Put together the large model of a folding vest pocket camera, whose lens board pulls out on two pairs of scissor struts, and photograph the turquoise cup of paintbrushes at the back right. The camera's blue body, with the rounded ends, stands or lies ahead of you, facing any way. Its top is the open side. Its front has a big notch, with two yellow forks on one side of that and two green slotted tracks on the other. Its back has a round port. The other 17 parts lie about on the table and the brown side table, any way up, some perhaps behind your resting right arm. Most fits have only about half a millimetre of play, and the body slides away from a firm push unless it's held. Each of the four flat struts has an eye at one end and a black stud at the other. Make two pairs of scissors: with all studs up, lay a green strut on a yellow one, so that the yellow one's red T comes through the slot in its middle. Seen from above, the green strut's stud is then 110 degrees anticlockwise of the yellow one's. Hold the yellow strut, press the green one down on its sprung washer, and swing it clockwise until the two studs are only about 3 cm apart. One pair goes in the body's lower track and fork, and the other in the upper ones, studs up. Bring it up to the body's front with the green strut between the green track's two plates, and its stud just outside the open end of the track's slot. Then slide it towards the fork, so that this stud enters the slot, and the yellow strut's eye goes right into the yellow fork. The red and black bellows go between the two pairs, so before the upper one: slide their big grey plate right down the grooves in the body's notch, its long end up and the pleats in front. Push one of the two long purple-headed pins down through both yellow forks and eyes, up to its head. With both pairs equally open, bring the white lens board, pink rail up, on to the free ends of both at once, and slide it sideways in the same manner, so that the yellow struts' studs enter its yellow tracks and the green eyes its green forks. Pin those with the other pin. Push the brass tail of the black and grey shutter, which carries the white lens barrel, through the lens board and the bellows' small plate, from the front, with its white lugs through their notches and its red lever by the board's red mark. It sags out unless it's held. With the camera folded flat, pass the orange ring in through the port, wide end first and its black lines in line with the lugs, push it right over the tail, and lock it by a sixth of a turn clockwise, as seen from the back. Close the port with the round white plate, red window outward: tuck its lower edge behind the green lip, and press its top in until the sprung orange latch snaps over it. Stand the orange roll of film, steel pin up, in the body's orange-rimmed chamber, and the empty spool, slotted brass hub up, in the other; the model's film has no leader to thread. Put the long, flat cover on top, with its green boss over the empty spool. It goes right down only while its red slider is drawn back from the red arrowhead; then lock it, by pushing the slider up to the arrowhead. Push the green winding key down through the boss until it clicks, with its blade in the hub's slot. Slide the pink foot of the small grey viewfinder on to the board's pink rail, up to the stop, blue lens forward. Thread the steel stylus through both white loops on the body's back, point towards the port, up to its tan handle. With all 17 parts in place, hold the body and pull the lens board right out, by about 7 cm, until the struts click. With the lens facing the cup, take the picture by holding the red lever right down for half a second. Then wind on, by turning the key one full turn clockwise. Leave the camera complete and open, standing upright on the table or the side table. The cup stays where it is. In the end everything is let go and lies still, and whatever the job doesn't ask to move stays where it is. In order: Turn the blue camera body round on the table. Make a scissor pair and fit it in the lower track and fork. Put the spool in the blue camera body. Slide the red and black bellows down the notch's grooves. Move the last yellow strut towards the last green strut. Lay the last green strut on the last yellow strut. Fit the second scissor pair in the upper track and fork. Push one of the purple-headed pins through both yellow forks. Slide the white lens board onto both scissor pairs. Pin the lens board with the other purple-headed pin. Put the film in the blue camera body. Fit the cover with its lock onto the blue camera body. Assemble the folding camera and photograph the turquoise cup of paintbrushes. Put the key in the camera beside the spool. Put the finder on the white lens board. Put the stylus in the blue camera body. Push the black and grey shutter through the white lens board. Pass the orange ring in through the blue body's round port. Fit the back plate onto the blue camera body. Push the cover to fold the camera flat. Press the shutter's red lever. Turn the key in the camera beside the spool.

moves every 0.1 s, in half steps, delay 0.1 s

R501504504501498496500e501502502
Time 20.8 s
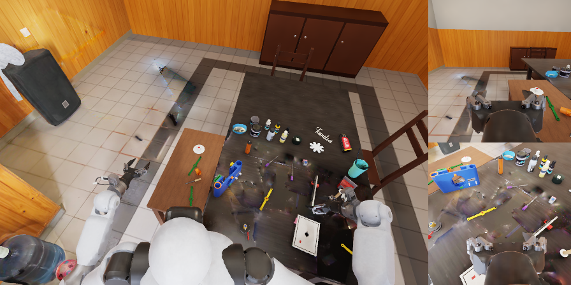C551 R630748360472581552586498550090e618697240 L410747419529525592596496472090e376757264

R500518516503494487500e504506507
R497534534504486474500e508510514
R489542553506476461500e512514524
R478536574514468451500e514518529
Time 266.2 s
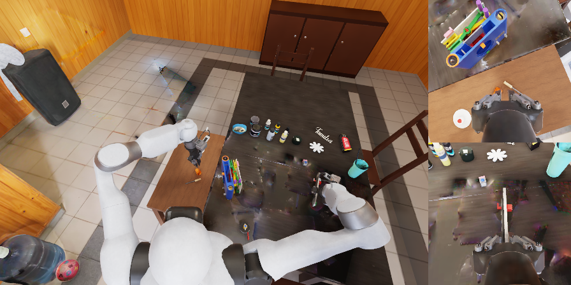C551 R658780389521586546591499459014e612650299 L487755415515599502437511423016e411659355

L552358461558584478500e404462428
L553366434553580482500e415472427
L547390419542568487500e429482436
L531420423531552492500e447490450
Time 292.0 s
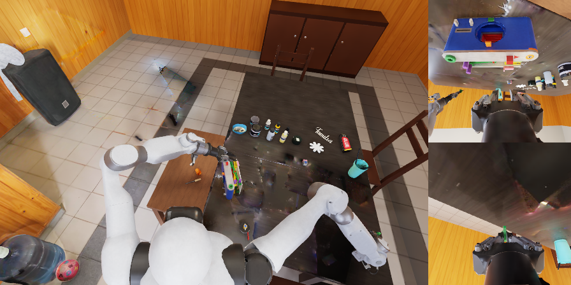C551 R720781331566563541446501584007e609674331 L542743420586550508490502599028e417664360

L497502505
hold
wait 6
R498500507502502499495e499498502
R494500522506508500495e493490506
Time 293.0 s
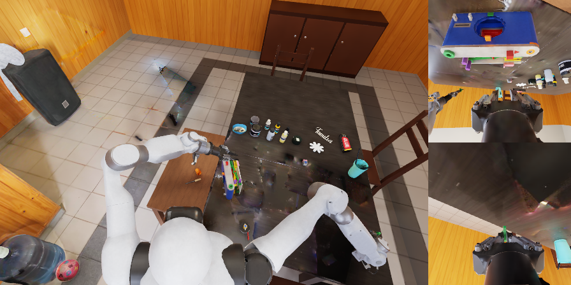C551 R720781331566563541447501585007e608673331 L543742420586550508489502599028e418663360

R486500547512514505495e484478508
R473502571517520508495e476466512
R455502588520526511495e469454514
R430508603522530519495e460444515
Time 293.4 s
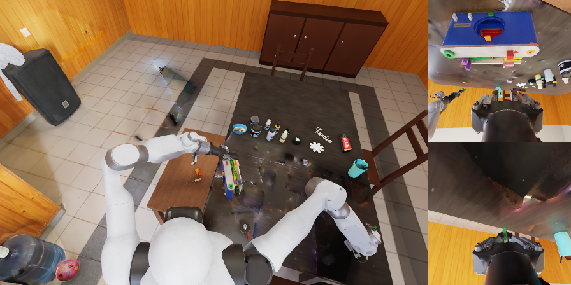C551 R717781341569562538458492590007e605668333 L543742420586550508489502599028e418663360

R403510617524532527495e453436510
R372512625521530534495e448430506
R338510630517526541495e442424501
R305504630512522546495e438420494
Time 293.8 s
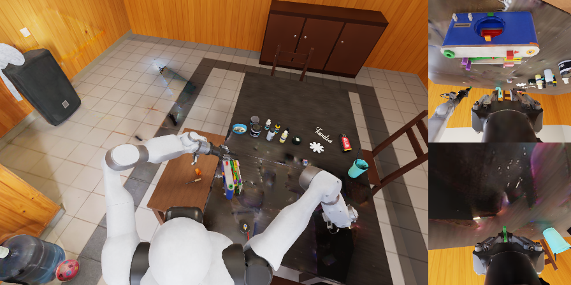C551 R696783363564571531484472595007e595656334 L543742420586550508489502599028e418663360

R274492624506516548495e434420486
R250482610501508551495e432420479
R236470588495500551495e432424470
R235456564490492548495e433430466
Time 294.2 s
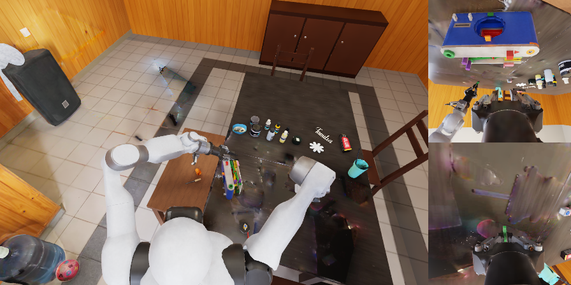C551 R649781385539588526506469595007e582640332 L543742420586550508489502599028e418663360

R241446539488488542495e434436462
R261442513485484537495e440444460
R286444490484482533495e446452460
R320448477484482525495e451460463
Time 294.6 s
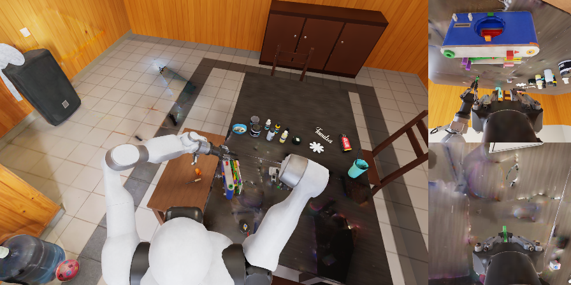C551 R599770390509598518507481598007e569628324 L543742420586550508489502599028e418663360

R357456469486484518495e461470469
R398468473489486513495e471478477
R443482482494492508495e484488486
R478492494e495496495
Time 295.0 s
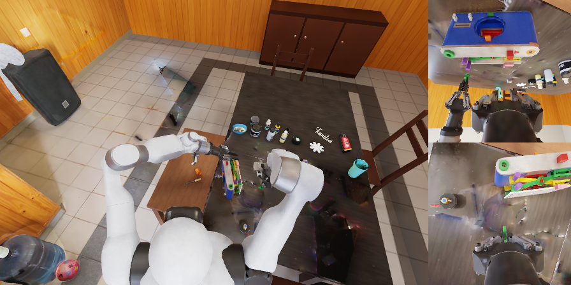C551 R573762385495599510499490600007e562622319 L543742420586550508489502599028e418663360

R493498498
hold
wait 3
R452490506498496507495e496500501
R347460516489490521495e492498500
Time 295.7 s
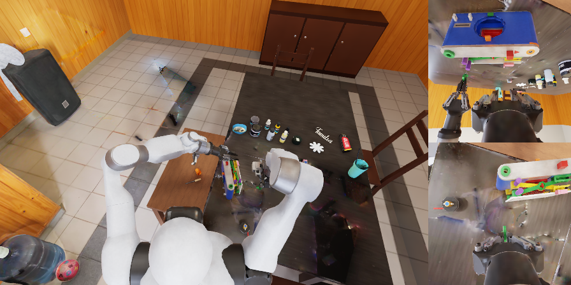C551 R569762385493599509498491600007e561621318 L543742420586550508489502599028e418663360

R264426515484482533495e487496499
R293426509489480530495e487496499
R404462505497488513495e496498499
R483490505
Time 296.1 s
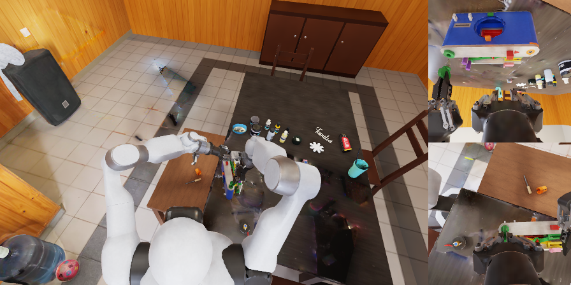C551 R533750385474597498489499599007e559621318 L543742420586550508489502599028e418663360

hold
hold
hold
hold
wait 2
